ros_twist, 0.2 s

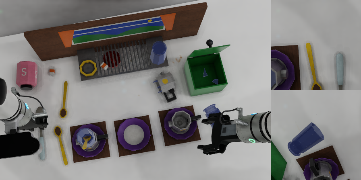R 277 -138 121, 14 39 -91, -93 37 1, 58. L 382 283 43, 0 0 -100, 4 100 0, 20. Camera 174 51 929, 29 -5 -96, -16 -99 0

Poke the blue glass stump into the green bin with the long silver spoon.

right_twist: {linear: {x: 0.000, y: 0.000, z: 0.000}, angular: {x: 0.00, y: 0.00, z: 0.00}}
right_gripper: {position: 0.057}
left_twist: {linear: {x: -0.003, y: 0.002, z: -0.072}, angular: {x: 0.00, y: 0.00, z: 0.00}}
left_gripper: {position: 0.020}
